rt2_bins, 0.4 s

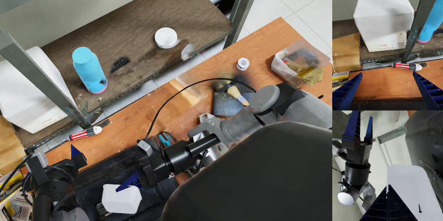R 256 115 148, 20 98 3, -34 9 -94, 2. L 445 216 162, 82 -13 -56, -17 -99 -2, 103. Camera 146 29 922, 28 -20 -94, -58 -82 0

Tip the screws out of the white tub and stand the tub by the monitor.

0 130 134 127 130 151 151 255 128 128 128 128 128 128 0
